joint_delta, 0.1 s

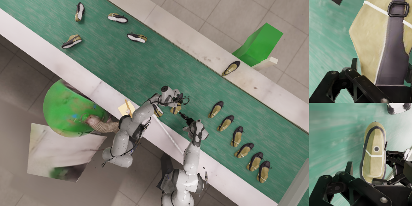R joints 34 40 -19 -106 98 127 -59, 633 28 123, 19 79 -58, -13 60 79, 89. L joints 15 54 -27 -86 -20 137 -9, 711 114 83, 2 -57 -82, -35 76 -54, 73. Camera 496 260 1511, 5 4 -100, 57 -82 -1

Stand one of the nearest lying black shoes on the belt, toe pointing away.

R480528512532518469488500 L499546498572505449514460
